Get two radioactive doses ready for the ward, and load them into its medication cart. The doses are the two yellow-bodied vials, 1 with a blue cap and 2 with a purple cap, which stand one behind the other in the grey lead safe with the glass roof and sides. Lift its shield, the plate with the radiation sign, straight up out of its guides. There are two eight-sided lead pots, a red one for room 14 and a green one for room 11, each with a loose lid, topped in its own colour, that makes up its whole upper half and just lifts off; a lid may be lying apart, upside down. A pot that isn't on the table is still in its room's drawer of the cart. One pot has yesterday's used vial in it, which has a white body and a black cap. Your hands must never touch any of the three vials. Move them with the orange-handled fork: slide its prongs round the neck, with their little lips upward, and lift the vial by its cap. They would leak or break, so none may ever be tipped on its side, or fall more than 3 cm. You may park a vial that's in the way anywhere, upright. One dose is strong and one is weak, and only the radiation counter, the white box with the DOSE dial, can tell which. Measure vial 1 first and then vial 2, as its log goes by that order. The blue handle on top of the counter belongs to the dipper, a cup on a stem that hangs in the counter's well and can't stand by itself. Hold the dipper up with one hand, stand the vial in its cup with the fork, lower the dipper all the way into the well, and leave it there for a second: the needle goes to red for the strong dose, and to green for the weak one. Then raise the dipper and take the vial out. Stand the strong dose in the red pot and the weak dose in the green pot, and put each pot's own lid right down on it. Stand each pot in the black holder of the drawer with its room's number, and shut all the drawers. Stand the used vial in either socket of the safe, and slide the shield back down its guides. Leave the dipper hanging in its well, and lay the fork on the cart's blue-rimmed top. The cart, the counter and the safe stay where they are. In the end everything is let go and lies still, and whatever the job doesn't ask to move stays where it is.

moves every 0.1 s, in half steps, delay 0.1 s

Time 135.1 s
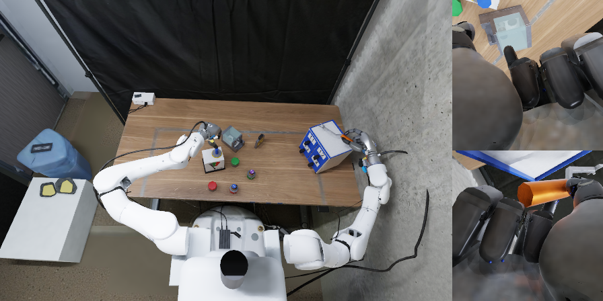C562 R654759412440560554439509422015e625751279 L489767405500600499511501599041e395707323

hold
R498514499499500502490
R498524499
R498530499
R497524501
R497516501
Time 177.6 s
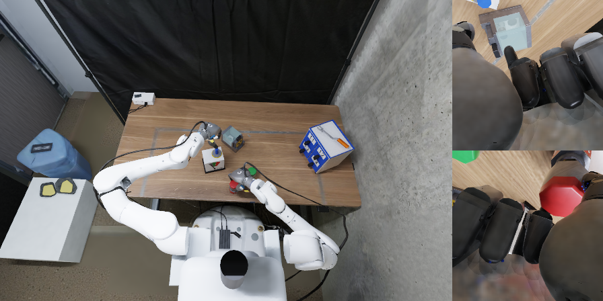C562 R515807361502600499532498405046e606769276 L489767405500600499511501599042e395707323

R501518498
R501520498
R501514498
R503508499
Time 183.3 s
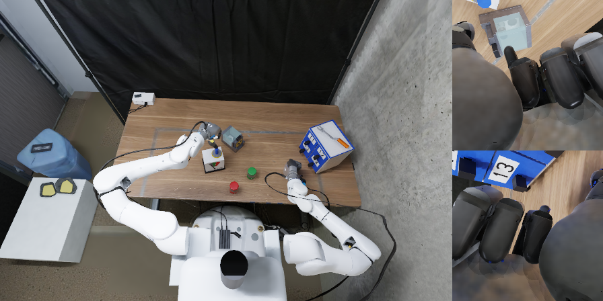C562 R608811387583546533537500407062e631742270 L489767405500600499511501599042e395707323

R528502522504498489500e492516499
R529504520504500491500e490518498
R523506513502500494500
R520502514502500494500
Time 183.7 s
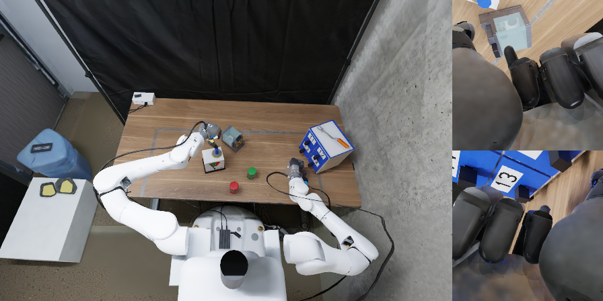C562 R614812390585539534537500407062e630744270 L489767405500600499511501599042e395707323

R515502510
R513502510501500496500
R513500510
R512502509501500496500
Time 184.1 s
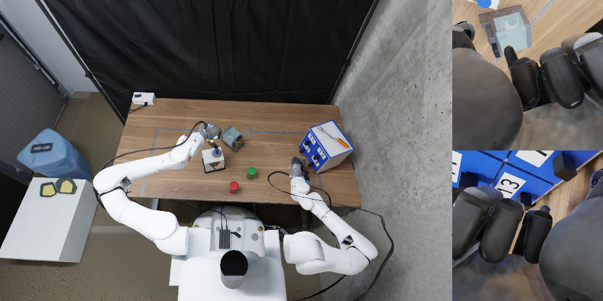C562 R617812392586536535537500407062e630744271 L489767405500600499511501599042e395707323

R512500509502500494500
R507502505
hold
hold
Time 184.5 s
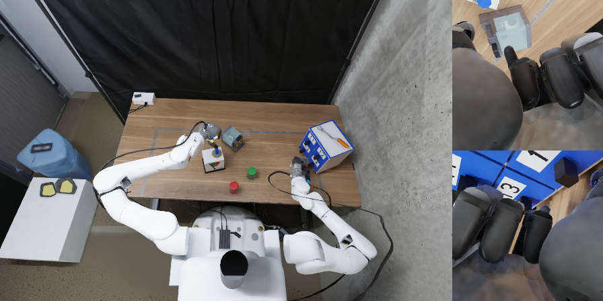C562 R619812393587534535537499407062e629745272 L489767405500600499511501599042e395707323

hold
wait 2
R512506507500500500479
R522512511500500500479
R526512510500500500491
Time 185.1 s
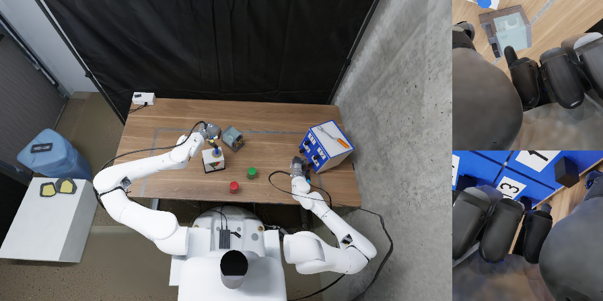C562 R620813394587534535538500407047e629745272 L489767405500600499511501599042e395707323

R520508508
R517506505
R517504507
R517504507
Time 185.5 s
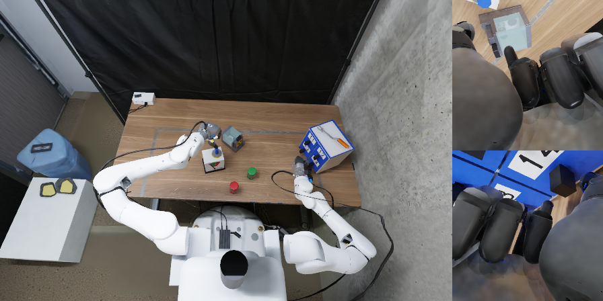C562 R623815396587534536538500408042e629745272 L489767405500600499511501599042e395707323

R515502506
R515504506
R511502504
R507500503
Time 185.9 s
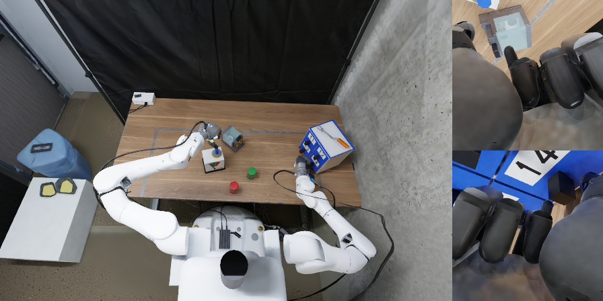C562 R626816397587534536538500408042e629745272 L489767405500600499511501599042e395707323

hold
hold
hold
R501500498500500500460
R501500498500500500460
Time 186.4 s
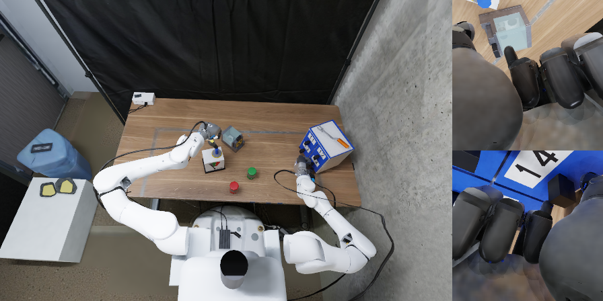C562 R627816397587534535538500407028e629745273 L489767405500600499511501599042e395707323

R500500500500500500488
R500500500500500500488
R500498500500500500488
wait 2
R480500492
R459500484
R440500477
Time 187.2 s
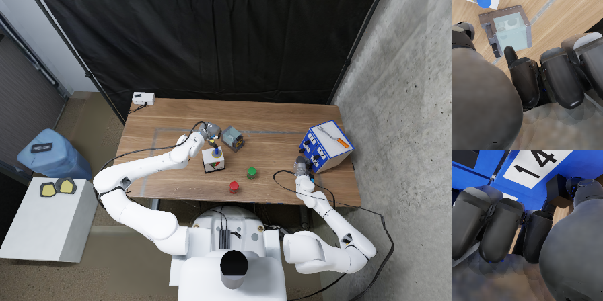C562 R626816397587534535538499407015e629745272 L489767405500600499511501599042e395707323

R432500471
R450500480
R450500480
R442500477
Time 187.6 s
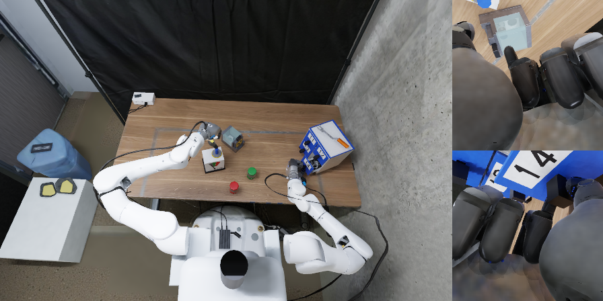C562 R614816392587534536538499407015e627748271 L489767405500600499511501599042e395707323

R452500481
R459500484
R461500485
R461498485
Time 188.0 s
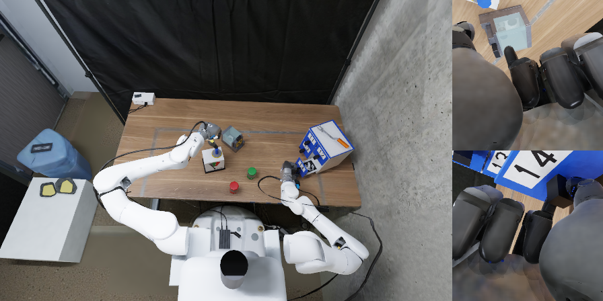C562 R605816388587534536538499407015e625751270 L489767405500600499511501599042e395707323

R466500487
R476500491
R481498493
R483498493
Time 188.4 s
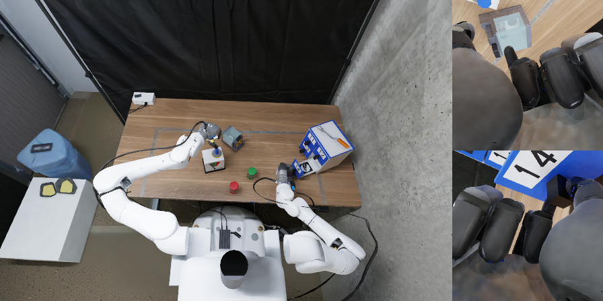C562 R599816386587534536538499407015e623754270 L489767405500600499511501599042e395707323

R483498493
R485500494
R485500494
R485498494
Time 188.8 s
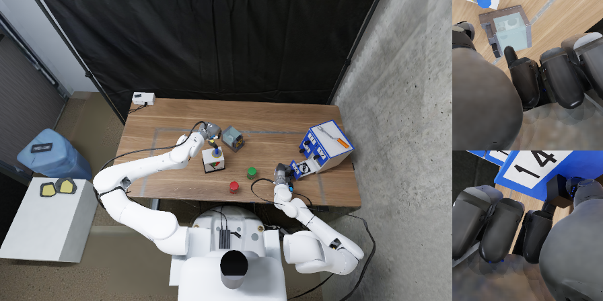C562 R596816385587534536538500407015e622755270 L489767405500600499511501599042e395707323

R491498496
R496498499
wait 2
R498500499500500500540
R498500499500500500540
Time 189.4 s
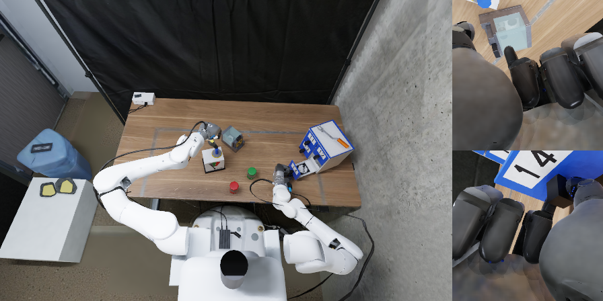C562 R595816384587534536538499408017e622756270 L489767405500600499511501599042e395707323

R498500499500500500540
R498500499500500500515
R498500499500500500506
hold
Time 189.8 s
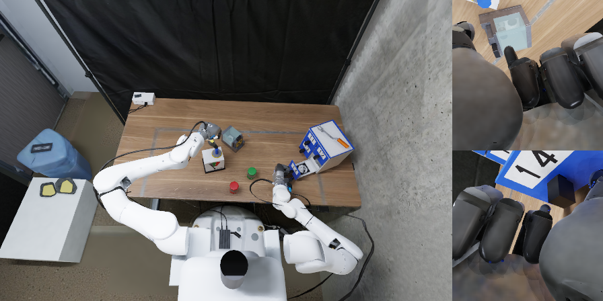C562 R595815384587534536538500407059e622756270 L489767405500600499511501599042e395707323

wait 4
R474490490
R448480480499498502500
R445482483
R445478487498490506500
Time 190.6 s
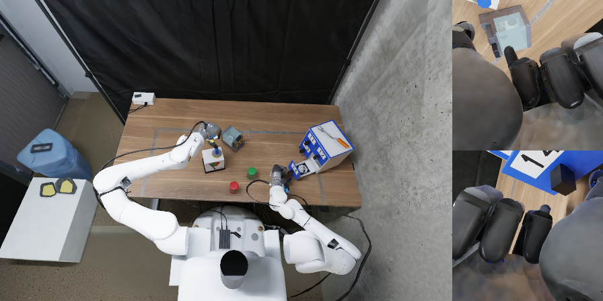C562 R589813382587534536538499408059e621757270 L489767405500600499511501599042e395707323

R439472487495486509500
R432466486494484510500
R459472495498490506500
R461474495498488506500
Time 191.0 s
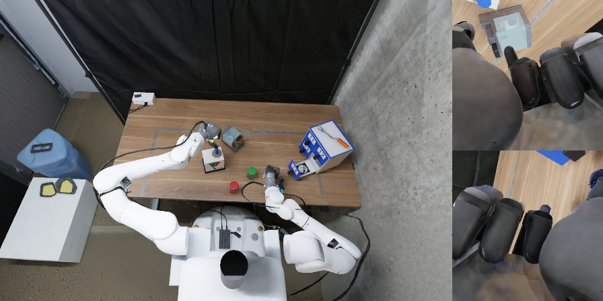C562 R577809379581540542546498411059e621757271 L489767405500600499511501599042e395707323

R449474489495484509500
R436466488496482511500
R457474494497488507500e497502501
R455478495497488507500e495506502
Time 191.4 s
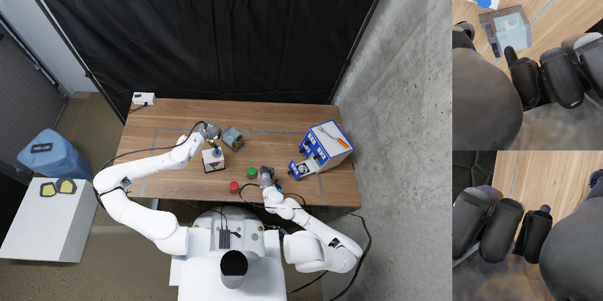C562 R567804376574547548555498416059e622755272 L489767405500600499511501599042e395707323

R442482490494486510500
R428478487493482512500
R453482494496486509500
R453486494498486510500
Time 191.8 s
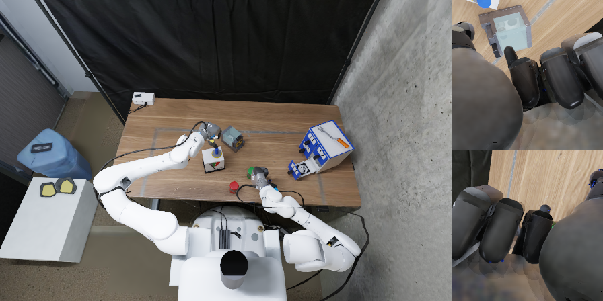C562 R556801374566554552563498422059e621757274 L489767405500600499511501599042e395707323

R442492488496484511500
R429492485493482512500
R452494492495488507500
R451494494497486507500
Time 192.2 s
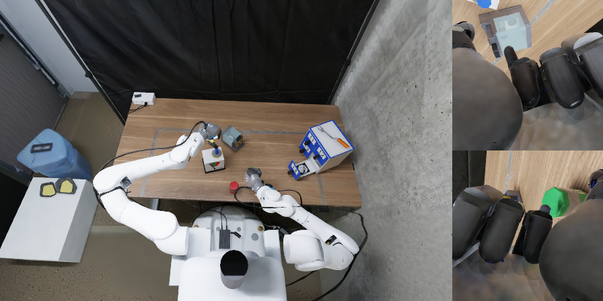C562 R545800371556560557571500429059e620757276 L489767405500600499511501599042e395707323

R436500488494482510500
R427502484492482514500
R453500494496488509500
R454504493495488509500
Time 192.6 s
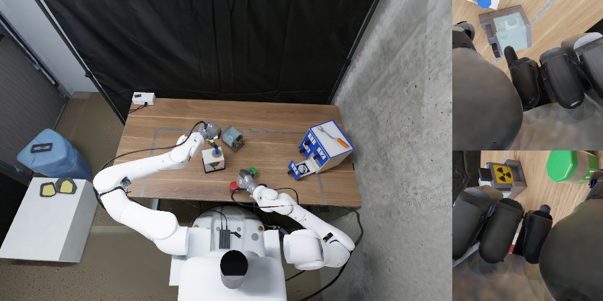C562 R533800369545566560578503438059e617760279 L489767405500600499511501599042e395707323

R440510487492484510500
R432510488493482512500
R453506494497488507500
R462506494495490507500
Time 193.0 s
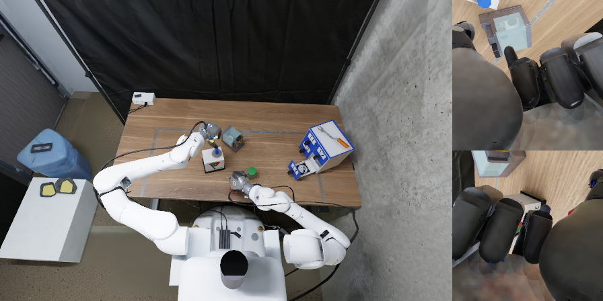C562 R522801367535571561584506446059e615762282 L489767405500600499511501599042e395707323

R462508492495490507500
R466506493496492505500
R472506495496494505500
R475504497498494506500
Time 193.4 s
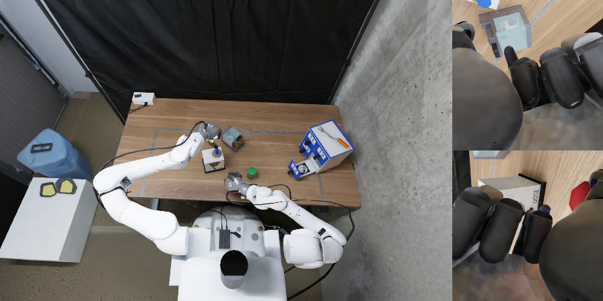C562 R515803365528574561587508451059e612763284 L489767405500600499511501599042e395707323

R482504497499494504500
R486506497
R486504497497496501500
R484504496497496503500
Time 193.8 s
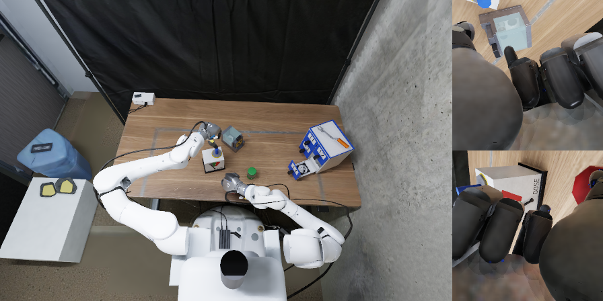C562 R512803364524575562588509454059e611764285 L489767405500600499511501599042e395707323

R486504499
R492504499
R496502499
hold
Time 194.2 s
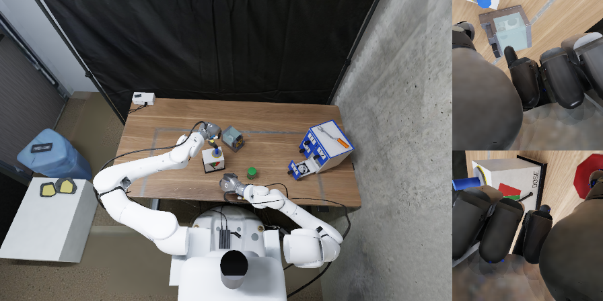C562 R509804364522576561589510455059e610765285 L489767405500600499511501599042e395707323

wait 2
R521520491
R538536485
R535536482
R520542486
